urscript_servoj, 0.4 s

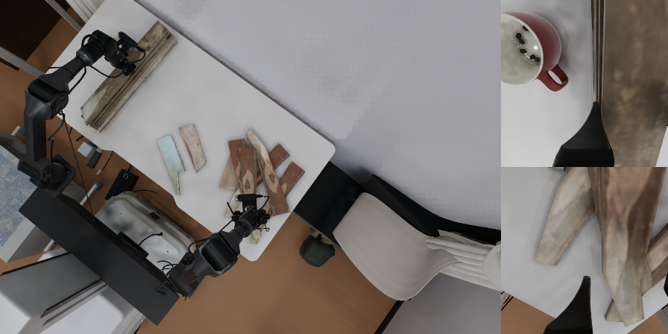R joints -15 122 -49 3 22 -56, 287 -374 68, -2 1 -100, 63 -77 -2, 74. L joints 8 138 -109 2 64 8, 468 367 137, -2 2 -100, -4 -100 -2, 61. Camera 356 -325 1443, 7 5 -100, 59 -81 0
servoj([-0.2616, 2.1248, -0.8591, 0.0545, 0.3826, -0.9707]) # right
rq_move(66) # right
servoj([0.1429, 2.4136, -1.8995, 0.0421, 1.1239, 0.1335]) # left
rq_move(100) # left

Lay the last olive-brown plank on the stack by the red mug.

servoj([-0.2595, 2.1917, -0.8688, 0.0642, 0.3168, -0.9766]) # right
rq_move(68) # right
servoj([0.1469, 2.4309, -1.8709, 0.0433, 1.0660, 0.1258]) # left
rq_move(203) # left
